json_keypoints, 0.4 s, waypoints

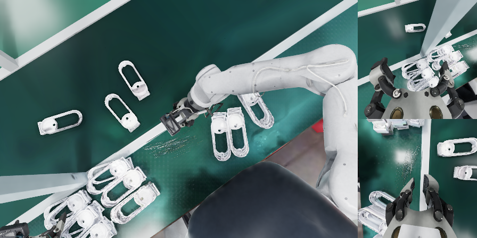R 379 -47 114, -2 62 -79, 100 4 0, 21. L 347 442 243, 74 -33 -59, -38 -92 3, 121. Camera 239 29 1196, 13 -9 -99, -56 -83 0
{"right": {"points": [382.2, -121.4, 208.8, 358.7, -48.1, 114.4, 400.1, -46.7, 114.3]}, "left": {"points": [259.0, 481.1, 314.1, 320.4, 377.0, 245.3, 374.2, 506.9, 240.6]}}

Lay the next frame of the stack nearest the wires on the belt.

{"right": {"points": [345.7, -169.0, 202.4, 277.1, -136.2, 106.5, 310.1, -101.7, 106.6]}}
